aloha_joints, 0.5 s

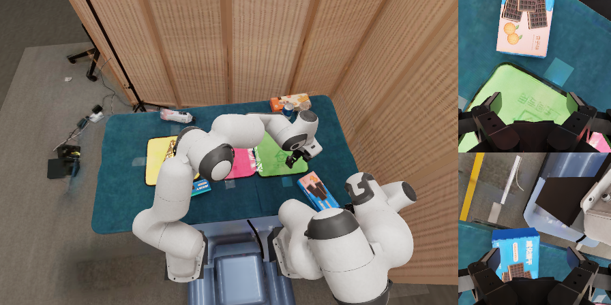R joints -41 -32 -36 -172 -12 128 47, 106 -454 131, 4 32 -95, -47 84 26, 85. L joints -25 37 -34 -101 15 130 37, 356 -303 126, -13 -7 -99, -57 82 2, 85. Camera -144 24 1228, 46 0 -89, -3 -100 -2
[-0.439, 0.640, -0.597, -1.754, 0.253, 2.264, 0.646, 1.00, -0.719, -0.559, -0.623, -3.009, -0.211, 2.229, 0.818, 1.00]

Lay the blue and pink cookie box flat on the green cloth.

[-0.490, 0.749, -0.606, -1.604, 0.281, 2.207, 0.740, 1.00, -0.726, -0.473, -0.667, -2.976, -0.217, 2.273, 0.792, 1.00]
